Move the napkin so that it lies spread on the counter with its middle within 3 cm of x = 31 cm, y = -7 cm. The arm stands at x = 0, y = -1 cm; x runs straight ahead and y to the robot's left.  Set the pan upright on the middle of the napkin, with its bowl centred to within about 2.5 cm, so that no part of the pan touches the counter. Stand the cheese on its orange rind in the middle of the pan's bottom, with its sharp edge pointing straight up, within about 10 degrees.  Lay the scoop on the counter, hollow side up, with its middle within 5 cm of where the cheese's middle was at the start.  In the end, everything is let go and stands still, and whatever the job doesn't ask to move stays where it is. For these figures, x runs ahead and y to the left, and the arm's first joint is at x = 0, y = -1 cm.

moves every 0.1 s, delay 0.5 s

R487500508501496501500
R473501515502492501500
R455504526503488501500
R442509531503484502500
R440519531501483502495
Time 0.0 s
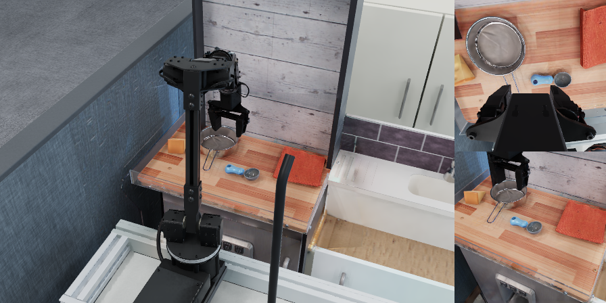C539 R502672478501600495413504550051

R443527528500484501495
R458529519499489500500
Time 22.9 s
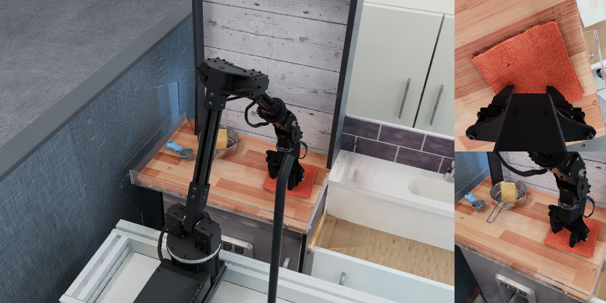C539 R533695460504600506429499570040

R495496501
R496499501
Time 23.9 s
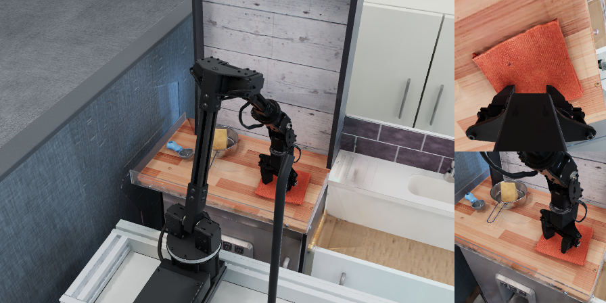C539 R528694456501600502429499570040

hold
hold
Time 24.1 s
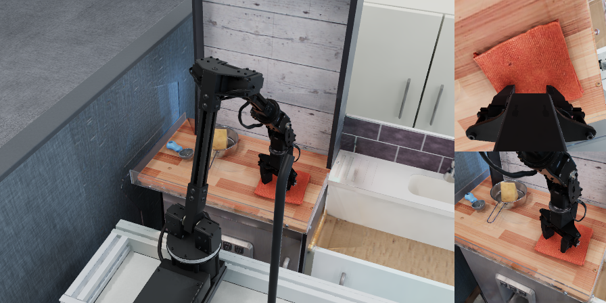C539 R528694456501600502428499570040

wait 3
R498487501
R497475502500499500500
R490467509502494499500
R483466514502491499500
R470476525502484499500
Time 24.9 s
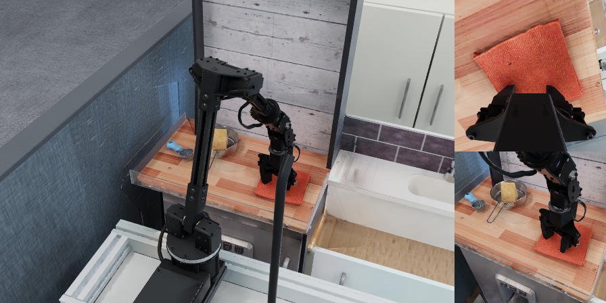C539 R528694456501600502428499570040

R459488531502479499500
R449496534501476499500
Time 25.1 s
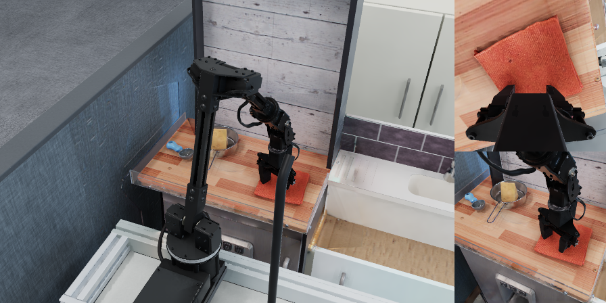C539 R527691455499600500429500570040

R446499535501474499500
R449502531501476500500
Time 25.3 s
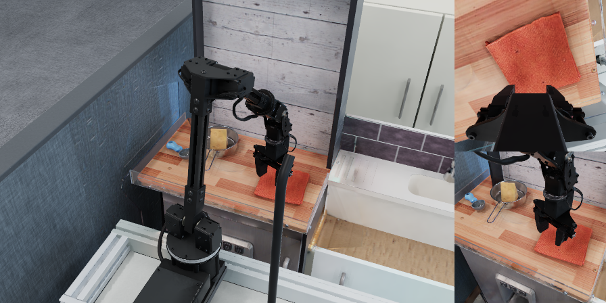C539 R524685456498600499426500567040

R454505526500479500500
R469511518499487500500
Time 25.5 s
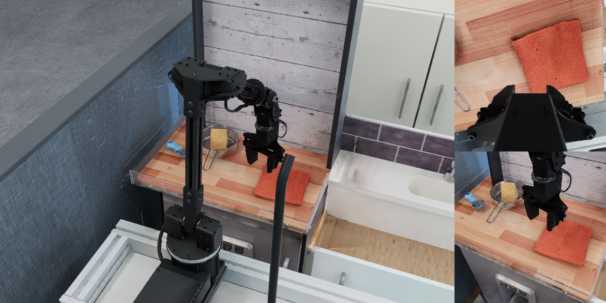C539 R518681461499600500419499559040

R480517512499494500500
R491512506
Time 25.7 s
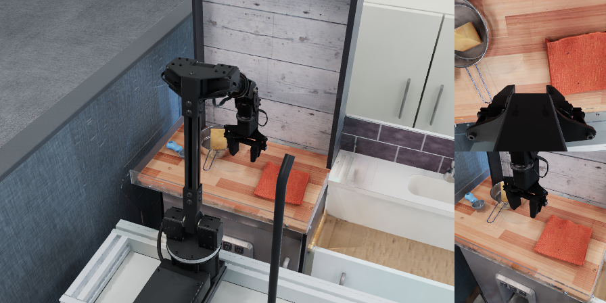C539 R508680467500600502411499546040

R497504504
R500500504
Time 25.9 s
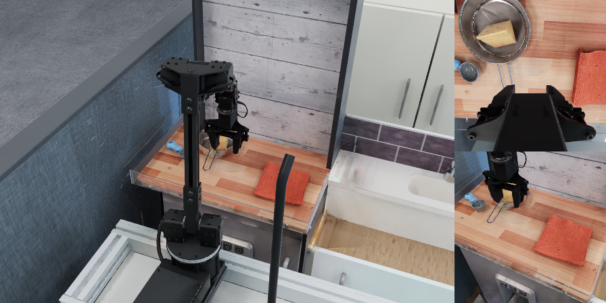C539 R499680473500600502405499532040

R500500504
R500500504
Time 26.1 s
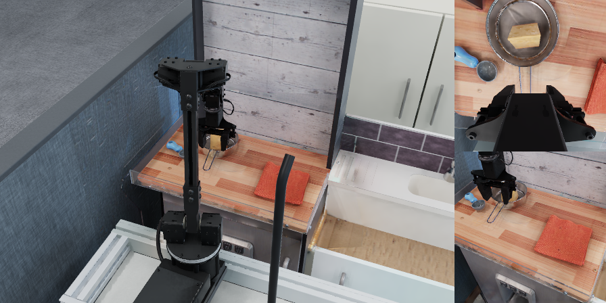C539 R493682476499600501403499525040

R500500502
hold
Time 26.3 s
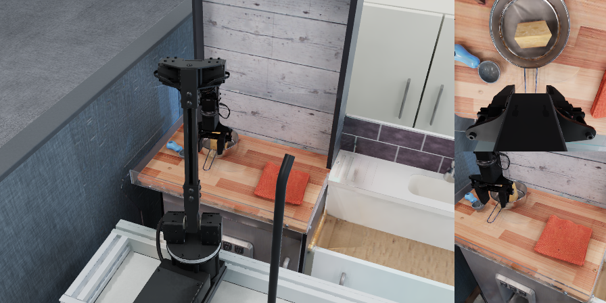C539 R491684476499600499403499524040

hold
hold
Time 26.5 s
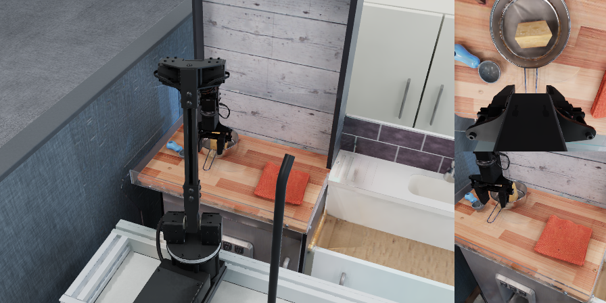C539 R491684476499600499403499524040

hold
R501508500
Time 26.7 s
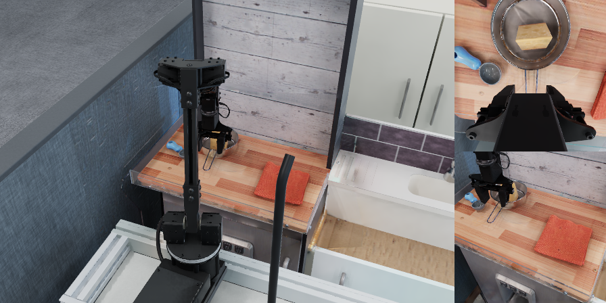C539 R491684477499600500403499524040

R500514499
R500516496
R500512497
R500511496
R500509496
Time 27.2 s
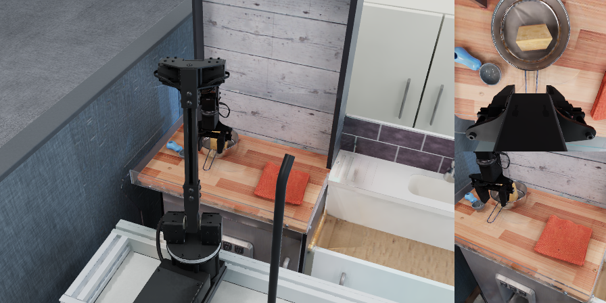C539 R491684477499600501403499524040

R500510495
R500509496
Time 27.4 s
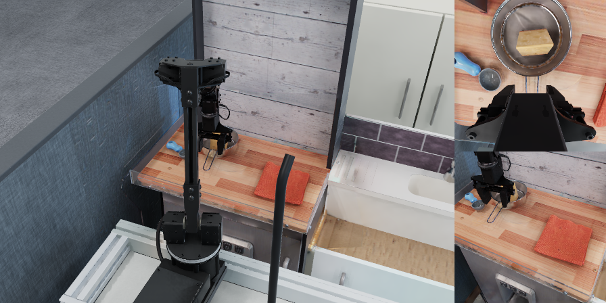C539 R492687479499600503403499524040

R500509496
R500508496
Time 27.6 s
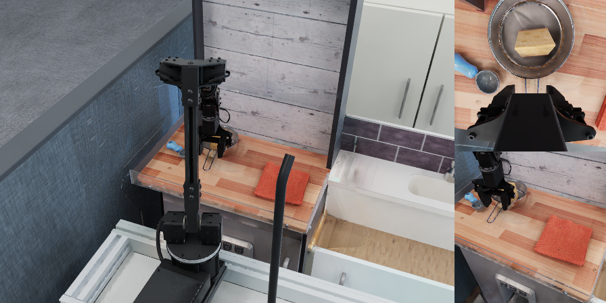C539 R492689478500600503403499524040

R500504497499500500460
R500502497499500500460
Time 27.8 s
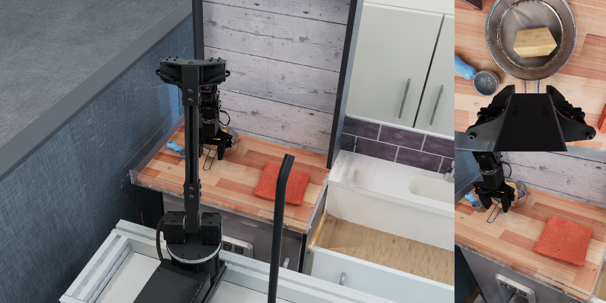C539 R492690478500600503403499524040

R500501498500500500475
R500501498500500500481
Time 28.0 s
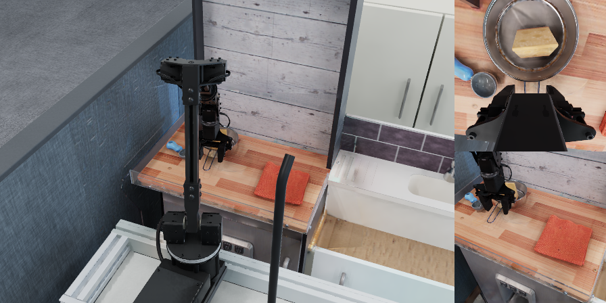C539 R492692478500600503403499524040

R500501497499500500481
R500501497499500500481
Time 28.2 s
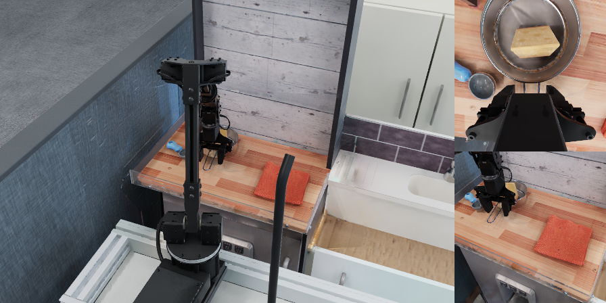C539 R492693478500600503403499524033

R500501498
R500501498
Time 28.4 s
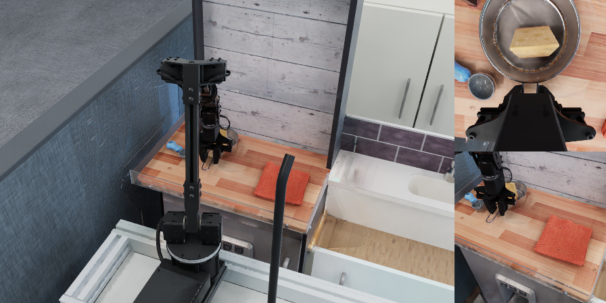C539 R492693478500600503403499524019

R500501498
hold
